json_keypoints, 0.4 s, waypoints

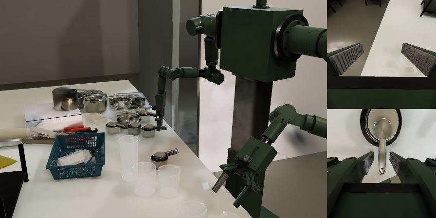R 249 -525 61, 4 -4 -100, -68 -73 0, 41. L 584 421 239, 74 2 -68, 1 -100 -1, 85. Base. Camera 1214 1091 862, -49 -80 -34, -85 52 0
{"right": {"points": [244.2, -520.6, 180.8, 270.1, -502.6, 61.1, 228.6, -547.5, 60.9]}, "left": {"points": [496.1, 419.7, 320.2, 585.0, 368.9, 238.5, 583.9, 474.1, 239.6]}, "base": [0.0, 0.0, 0.000]}

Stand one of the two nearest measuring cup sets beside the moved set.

{"right": {"points": [243.8, -520.4, 166.0, 270.0, -501.9, 46.2, 227.7, -547.7, 46.1]}, "left": {"points": [496.2, 419.7, 320.1, 585.0, 368.9, 238.2, 583.9, 474.1, 239.4]}}
